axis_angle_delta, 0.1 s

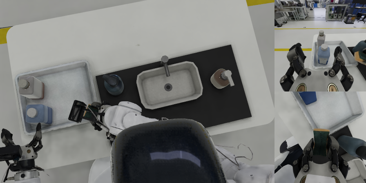R 287 155 120, 23 47 -85, 90 -43 0, 45. L 277 389 205, 100 1 -7, 1 -100 0, 100. Camera 160 20 1348, 15 -2 -99, -16 -99 0

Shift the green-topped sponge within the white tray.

right position: 2.0 1.9 0.0; rotation: 0.49 -0.83 0.28 0.4; gripper: 0.0
left position: 0.0 0.0 0.0; gripper: 10.2
